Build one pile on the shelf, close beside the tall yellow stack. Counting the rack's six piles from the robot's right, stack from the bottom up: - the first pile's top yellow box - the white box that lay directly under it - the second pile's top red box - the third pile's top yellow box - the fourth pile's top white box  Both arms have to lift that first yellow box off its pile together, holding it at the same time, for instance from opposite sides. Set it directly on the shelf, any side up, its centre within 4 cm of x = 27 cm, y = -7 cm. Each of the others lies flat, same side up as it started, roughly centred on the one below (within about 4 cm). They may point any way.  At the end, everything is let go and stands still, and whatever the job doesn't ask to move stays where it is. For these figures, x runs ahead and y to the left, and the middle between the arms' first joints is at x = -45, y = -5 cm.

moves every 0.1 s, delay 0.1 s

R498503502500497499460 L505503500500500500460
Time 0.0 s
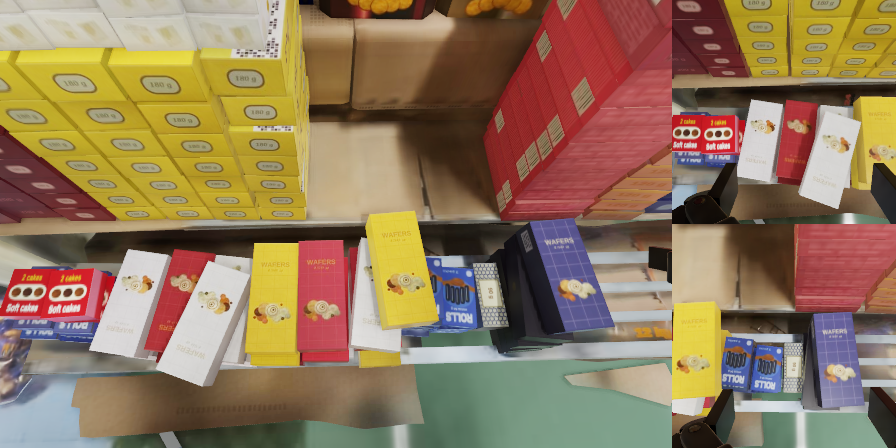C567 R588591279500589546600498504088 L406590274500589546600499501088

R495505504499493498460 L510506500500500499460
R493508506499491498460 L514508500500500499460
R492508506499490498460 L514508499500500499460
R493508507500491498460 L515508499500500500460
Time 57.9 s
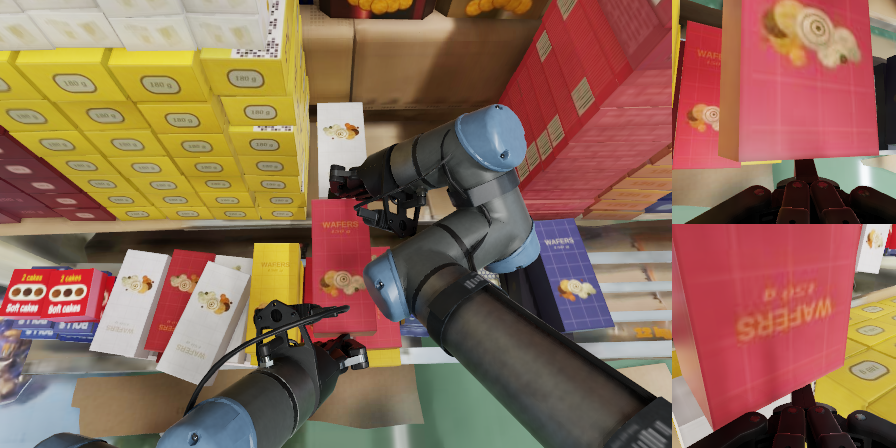C567 R497646329441579518420440498001 L503651267541583537590455502000

R503483512 L503480515
R501492504 L501490508
L499498502
R499501498 L499498502
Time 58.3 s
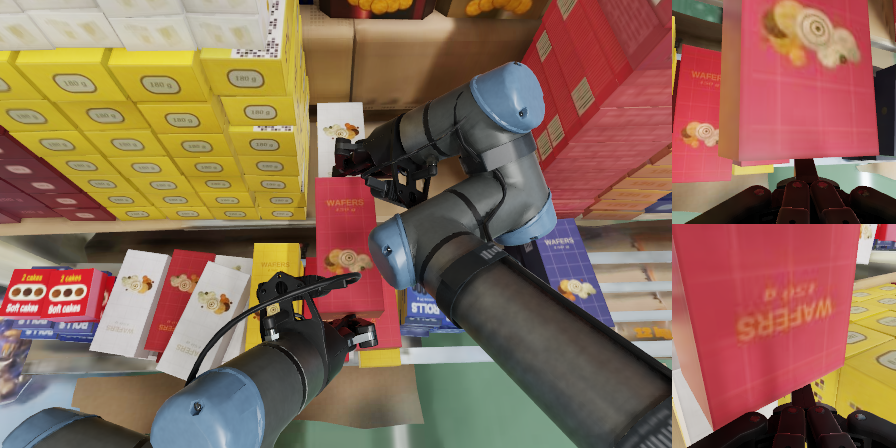C567 R498640333441578518420440498001 L504645271540584538590456502000

R499501498 L499498501
R499501498 L500498501
L500498501
L500498502
L499498502
R499501504 L499498508
R499501510 L499498514
R499501514 L499498519
R499502509 L500498514
R499502509 L499498514
R499502511 L499497515
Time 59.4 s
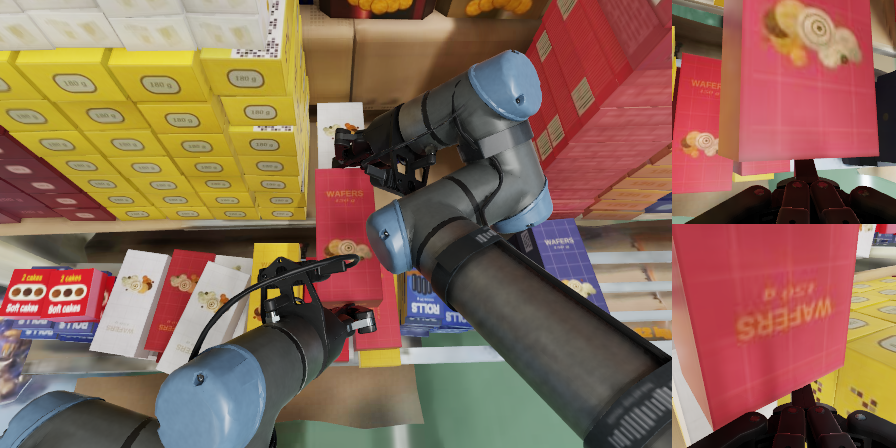C567 R498639338441578518420440498001 L504645276540584538590456502000

R498502515 L499496520502499500500
R498502515 L499497520
R499503515 L499497520
R499502515 L499497520
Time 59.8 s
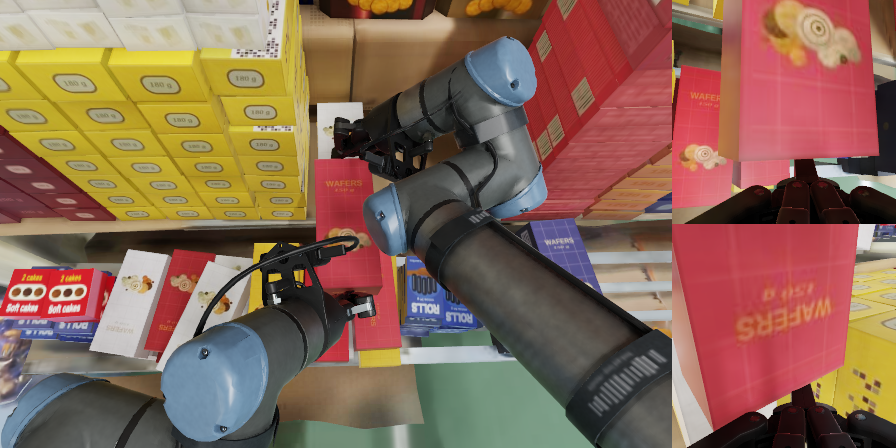C567 R498639343441578518420440498001 L504645281540583538590456502000

R499503511 L499497516
R498502511 L499497516502500500500
R499503512 L499497516
R499502515 L499497520
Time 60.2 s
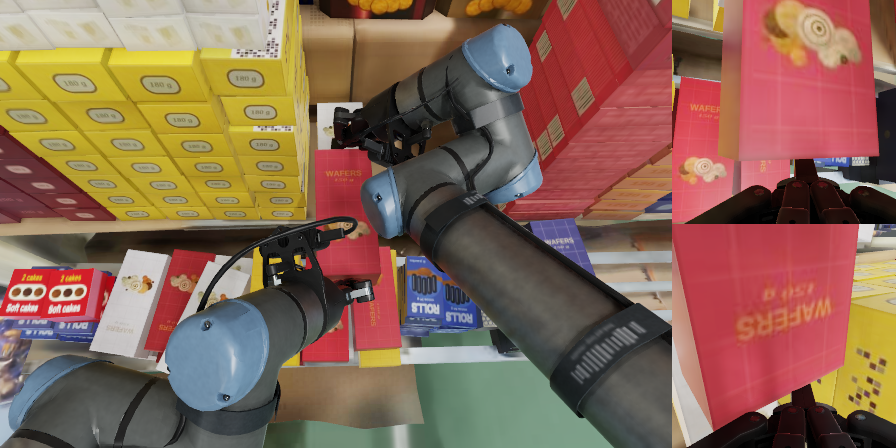C567 R498639348441578518420440498001 L504645286539583539590456502000

R499503515 L499497519502499500500
R499502515 L499497520
R498503515 L499497520
R499502516 L499497520
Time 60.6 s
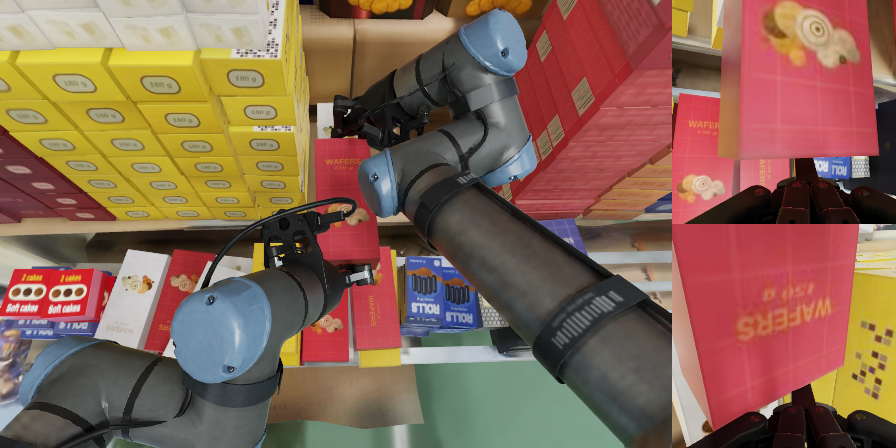C567 R498639354441578518420440498001 L504645292539583540590456502000

R498503510 L499497514
R499503510 L499497514
R499503510 L499498515502499500500
R499502515 L498497519
